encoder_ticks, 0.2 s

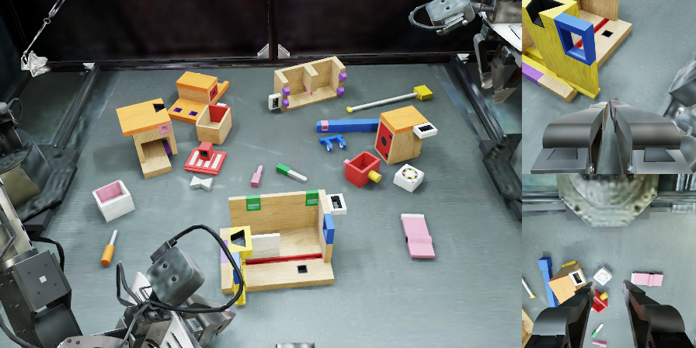R joints 0 -39 38 0 90 1, -3 -311 209, 1 1 -100, -100 0 -1, 29. L joints -55 37 7 63 70 -130, -259 74 33, 51 -68 -53, -80 -60 1, 0. Camera -562 8 586, 72 3 -70, 1 -100 -3
2046,1600,2480,2051,3068,2058,29,1418,2464,2122,2769,2844,574,0

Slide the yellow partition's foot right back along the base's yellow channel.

2046,1600,2480,2051,3068,2058,29,1428,2464,2138,2799,2838,568,0
